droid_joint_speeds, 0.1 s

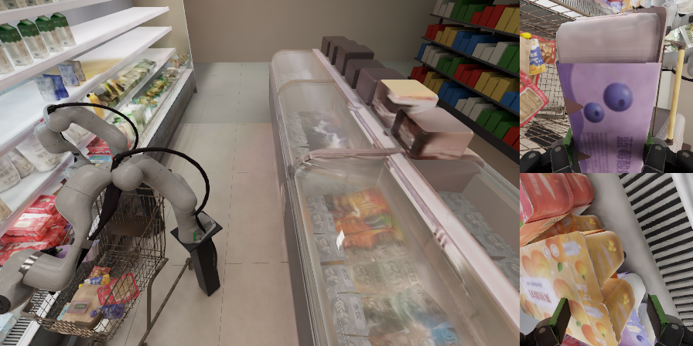R joints -3 34 -5 -149 -125 146 -78, 320 -528 105, 20 -54 -82, -23 79 -57, 88. L joints -12 31 30 -89 -50 69 59, 544 325 486, -41 -73 -55, -35 -44 83, 66. Camera 408 1348 1426, -57 -54 -62, -69 72 0

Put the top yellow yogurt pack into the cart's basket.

[0.03, -0.02, -0.03, -0.01, 0.00, 0.02, -0.01, 0.00, 0.00, 0.00, 0.00, 0.00, 0.00, 0.00, 0.00, 0.36]
